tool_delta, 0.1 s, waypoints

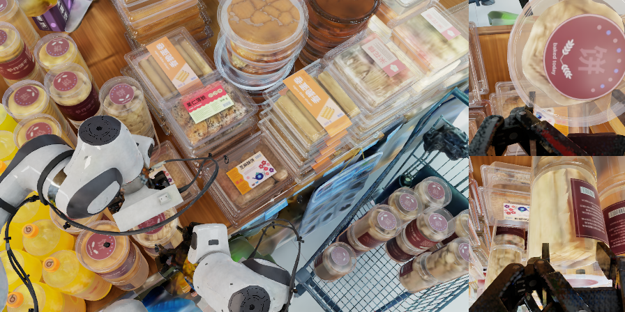R -146 937 218, -50 72 48, -69 0 -73, 52. L -210 946 295, 4 100 -9, -86 -1 -51, 79. Camera 1238, 0 91 41, 100 0 0

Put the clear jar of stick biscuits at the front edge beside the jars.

R495497504501499501501 L507497502501502500499
